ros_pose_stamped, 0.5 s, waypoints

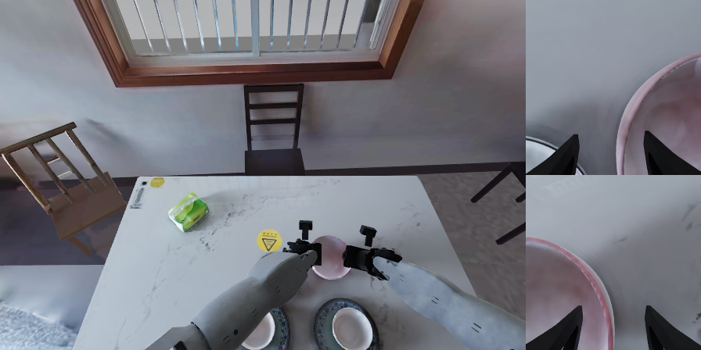R 497 -243 73, 45 10 -89, -17 -97 -20, 51. L 515 -93 67, 39 -24 -89, -16 -97 19, 51. Base. Camera 157 60 941, 63 0 -78, 0 -100 0
right_pose: {position: {x: 0.4967, y: -0.2432, z: 0.0728}, orientation: {x: -0.965, y: 0.107, z: -0.224, w: 0.078}}
right_gripper: {position: 0.0513}
left_pose: {position: {x: 0.5150, y: -0.0933, z: 0.0670}, orientation: {x: 0.970, y: -0.058, z: 0.209, w: 0.110}}
left_gripper: {position: 0.0510}
base: {forward: 0.0000, left: 0.0000, turn_left: 0.000}

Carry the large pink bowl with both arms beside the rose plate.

right_pose: {position: {x: 0.4952, y: -0.2413, z: 0.0717}, orientation: {x: -0.966, y: 0.104, z: -0.225, w: 0.080}}
right_gripper: {position: 0.0113}
left_pose: {position: {x: 0.5146, y: -0.0943, z: 0.0671}, orientation: {x: 0.970, y: -0.058, z: 0.209, w: 0.110}}
left_gripper: {position: 0.0108}
